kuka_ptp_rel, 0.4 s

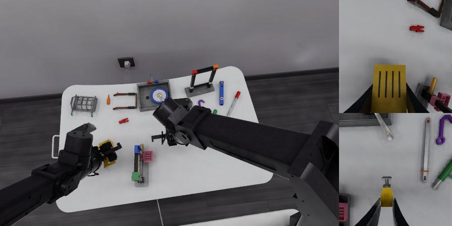R joints 41 113 70 -32 9 38, 318 -62 77, 24 5 -97, 2 -100 -4, 17. L joints -22 94 33 2 0 -38, 300 174 61, 42 -19 -89, 20 -93 30, 40. Camera 135 -7 743, 37 -5 -93, -13 -99 0

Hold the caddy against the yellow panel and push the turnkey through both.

R: PTP_REL {A1 2.44, A2 -6.29, A3 -5.35, A4 0.97, A5 -7.07, A6 -30.60}
R: GRIP(0.0)
L: PTP_REL {A1 5.08, A2 0.12, A3 5.55, A4 -14.66, A5 18.45, A6 -20.48}
L: GRIP(0.0)
